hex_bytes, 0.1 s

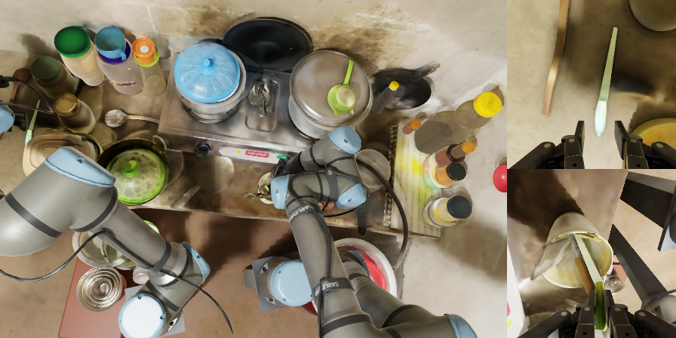R 172 1050 239, -46 86 -24, 11 -21 -97, 13. L -631 1126 436, 1 100 0, 100 -1 9, 38. Camera 1203, 11 96 27, 99 -11 0

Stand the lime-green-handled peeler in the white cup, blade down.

801804802800800800F5980080080080080080091D
